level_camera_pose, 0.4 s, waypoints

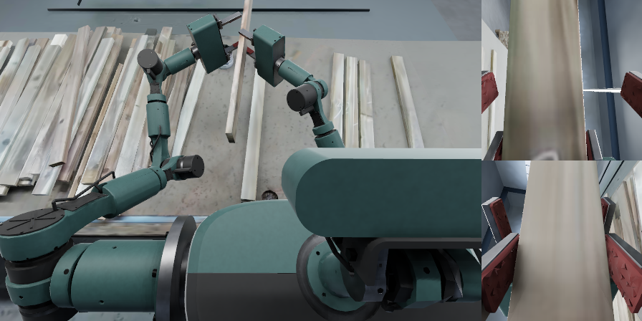R 14 443 629, -65 6 76, 16 99 6, 49. L -5 434 669, 87 -17 47, -15 -99 -7, 80. Camera 759, 0 89 45, 100 0 0
R503611407435506576516599506049 L499609417587483547485401493080

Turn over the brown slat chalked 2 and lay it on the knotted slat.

R506607406435505576515599507006 L494605418587483547485401493079
